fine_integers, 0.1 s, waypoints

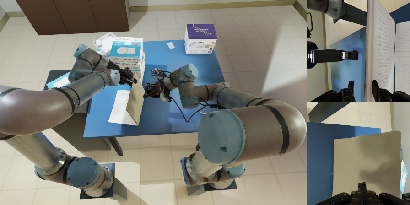R 397 44 167, 12 69 -71, 12 70 70, 0. L 463 108 203, -13 -74 -66, 11 65 -75, 35. Camera -161 21 974, 53 -2 -85, -6 -100 -1
39700,4361,16691,2404,28388,11650,0,46285,10810,20258,-2435,-27842,12667,3501

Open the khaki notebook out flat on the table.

38926,3933,18620,2445,27983,12488,0,45770,8088,20650,-2442,-27887,12604,3486
